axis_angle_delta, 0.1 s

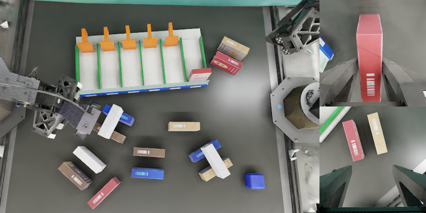R 154 -295 215, 29 33 -90, 75 -67 0, 44. L -28 228 67, 0 0 -100, -92 39 0, 20. Camera -137 -3 677, 21 -3 -98, 1 -100 4

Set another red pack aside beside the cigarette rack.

right gripper: 4.3
left position: 0.1 0.3 -1.5; rotation: 0.72 -0.34 0.60 1.6; gripper: 0.8
